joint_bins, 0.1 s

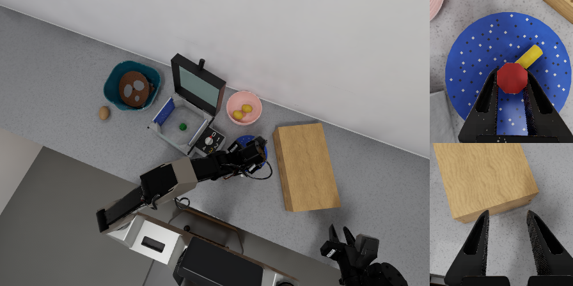R joints -13 59 -33 7 16 -14, 259 -342 215, 75 14 -64, 18 -98 0, 39. L joints -47 131 -102 20 15 -17, 411 -22 92, 56 -24 -79, -41 -91 -2, 24. Camera 204 38 907, 22 9 -97, 38 -92 0

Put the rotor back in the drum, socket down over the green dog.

128 128 128 128 128 128 103 128 128 128 127 128 127 0
